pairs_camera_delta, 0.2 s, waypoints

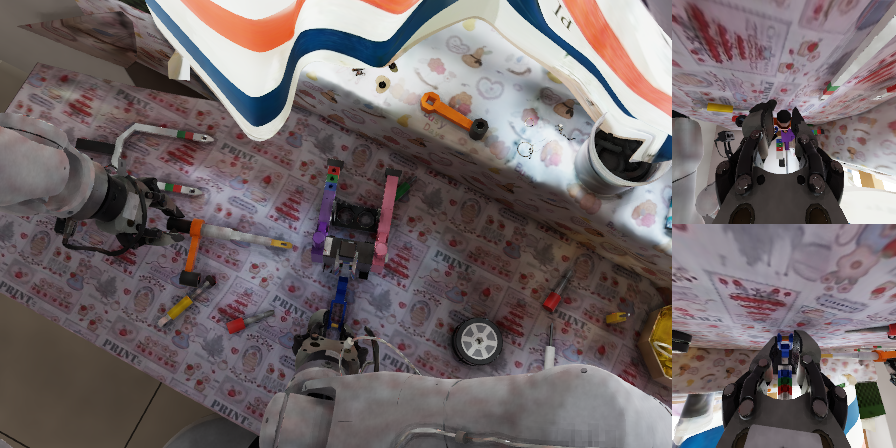R -3 143 1000, 9 -31 95, -98 -17 4, 20. L -227 0 1023, 50 27 82, 20 -96 20, 19. Camera 1030, 0 -23 -97

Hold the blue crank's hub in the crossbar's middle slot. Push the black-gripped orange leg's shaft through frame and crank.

R: position x=+0 y=+0 z=+0 rotation rx=+0.0 ry=+0.0 rz=+0.0 grip=-20 | L: position x=+6 y=+0 z=+1 rotation rx=+0.0 ry=+0.2 rz=+0.1 grip=-19
